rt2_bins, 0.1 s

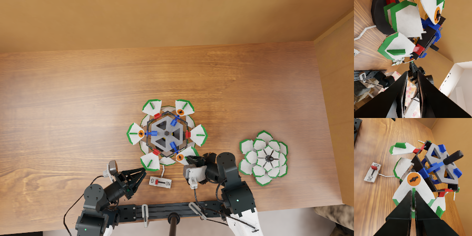R 228 -84 208, 38 69 -61, 89 -10 44, 5. L 190 90 232, 50 -80 -34, 58 2 81, 19. Camera 271 -28 1115, 12 -2 -99, -4 -100 1

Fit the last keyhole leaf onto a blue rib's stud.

0 128 128 128 128 128 128 255 128 128 128 128 128 128 204
